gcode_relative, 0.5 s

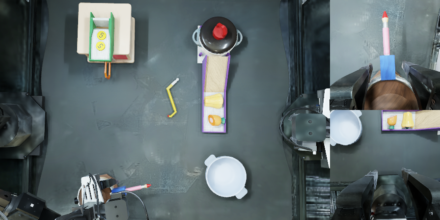R -5 -296 253, -1 34 -94, 100 0 -1, 36. L -185 125 102, 11 -48 -87, -98 -21 -1, 48. Camera -3 1 854, 6 -1 -100, 0 -100 1

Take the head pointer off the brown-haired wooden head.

T1 G91 G1 X0.0 Y0.0 Z0.0 A0.0 B0.0 C0.0 S35.0
T2 G91 G1 X-0.2 Y0.8 Z-0.4 A-0.4 B-0.1 C-0.1 S4.6
